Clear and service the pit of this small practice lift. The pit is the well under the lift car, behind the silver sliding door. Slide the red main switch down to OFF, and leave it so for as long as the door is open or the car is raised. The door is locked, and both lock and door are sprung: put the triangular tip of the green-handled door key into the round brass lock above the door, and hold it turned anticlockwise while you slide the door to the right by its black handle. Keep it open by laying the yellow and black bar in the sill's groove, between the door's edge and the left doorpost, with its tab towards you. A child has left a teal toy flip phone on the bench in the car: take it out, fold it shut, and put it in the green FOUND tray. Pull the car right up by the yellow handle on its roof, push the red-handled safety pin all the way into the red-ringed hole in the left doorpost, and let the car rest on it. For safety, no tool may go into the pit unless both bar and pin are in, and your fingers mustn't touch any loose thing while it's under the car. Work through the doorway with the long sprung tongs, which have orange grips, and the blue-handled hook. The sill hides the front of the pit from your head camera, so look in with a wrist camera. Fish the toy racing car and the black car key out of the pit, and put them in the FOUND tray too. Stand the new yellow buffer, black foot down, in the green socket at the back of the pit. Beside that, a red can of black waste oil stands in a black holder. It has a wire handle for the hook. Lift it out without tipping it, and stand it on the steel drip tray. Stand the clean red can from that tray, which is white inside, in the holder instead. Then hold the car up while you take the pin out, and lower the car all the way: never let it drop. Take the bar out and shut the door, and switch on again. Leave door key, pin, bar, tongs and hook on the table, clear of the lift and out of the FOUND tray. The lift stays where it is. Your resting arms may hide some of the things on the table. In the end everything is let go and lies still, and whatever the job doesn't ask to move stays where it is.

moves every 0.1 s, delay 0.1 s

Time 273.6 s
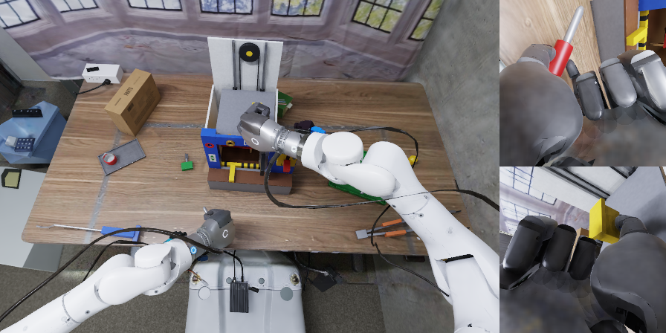C564 R508644359501538593598516492018e605630258 L478700299470581551587500550020e387635216

R497455500 L492446528503518501490
R497448500 L491446528503518501490
R497444500 L491450529503517501490
R497443500 L491453529502517501490
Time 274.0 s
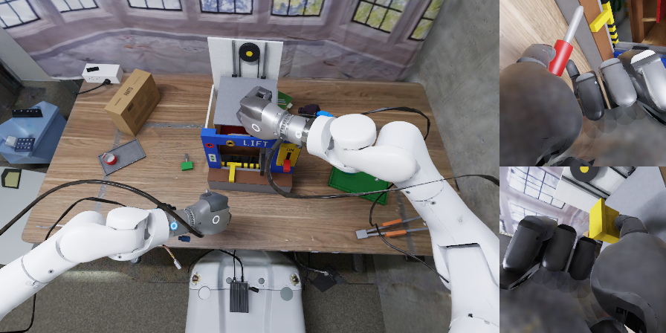C564 R508629359502538592598516492018e604625264 L477681306486581557597500524020e382622229

R497446500e499468521 L492459530502516500490e506493535
R497448500e501465518 L493463532503516500490e509496536
R497460501 L497475527502511500490
R497472500 L499485522501506500490
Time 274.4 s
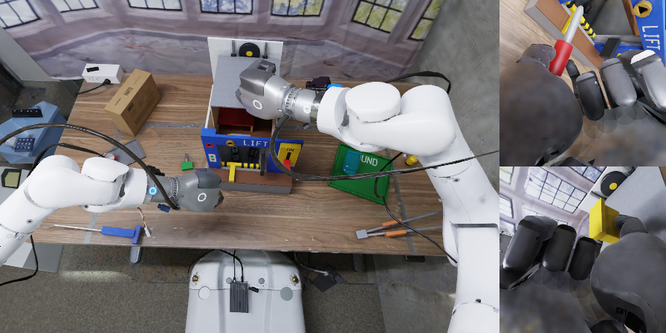C564 R508612359501538593598517492018e603615271 L474666316499579561600500501020e383618242

R497481500 L501493515500504500490
R497484500e505484503 L501494511500503499490e499486511
R497487500e506484501 L501496507500503499490e495482506
R497488500 L498500506
